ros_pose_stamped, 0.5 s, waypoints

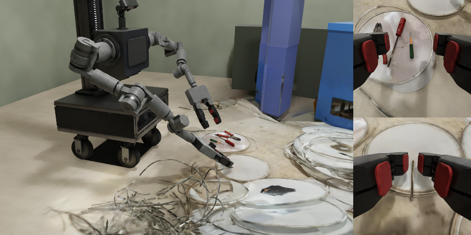R 656 13 50, 61 50 -62, 63 -77 -1, 36. L 467 360 146, 55 -28 -79, -49 -87 -3, 106. Camera 941 -1677 952, -32 88 -34, 94 34 0
right_pose: {position: {x: 0.6565, y: 0.0129, z: 0.0500}, orientation: {x: -0.848, y: -0.301, z: -0.410, w: 0.150}}
right_gripper: {position: 0.0358}
left_pose: {position: {x: 0.4673, y: 0.3598, z: 0.1463}, orientation: {x: 0.913, y: -0.245, z: 0.317, w: 0.070}}
left_gripper: {position: 0.1060}

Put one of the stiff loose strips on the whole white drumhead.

right_pose: {position: {x: 0.5636, y: -0.0125, z: 0.0743}, orientation: {x: -0.804, y: -0.310, z: -0.473, w: 0.184}}
right_gripper: {position: 0.0432}
left_pose: {position: {x: 0.4668, y: 0.3536, z: 0.1482}, orientation: {x: 0.912, y: -0.246, z: 0.322, w: 0.069}}
